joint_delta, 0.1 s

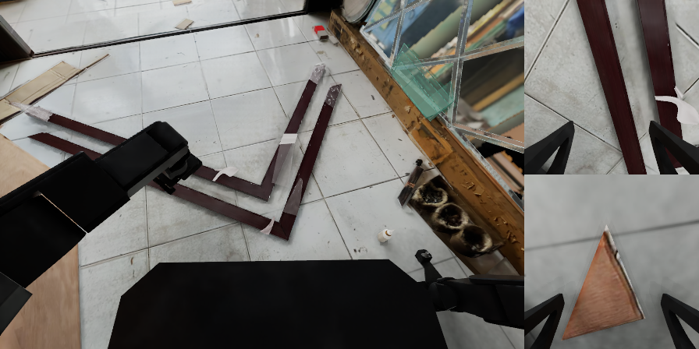R joints -21 56 101 -78 -90 -21 11, 239 -406 23, 1 -1 -100, 11 -99 1, 97. L joints 37 -26 -54 71 112 79 -12, 551 259 148, 10 14 -98, 79 -61 -1, 75. Torso joints 329. Base. Camera 215 23 752, 50 0 -87, -1 -100 -1

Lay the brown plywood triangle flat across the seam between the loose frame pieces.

R500500500498500493500501 L500500500500500500500501 B500500500
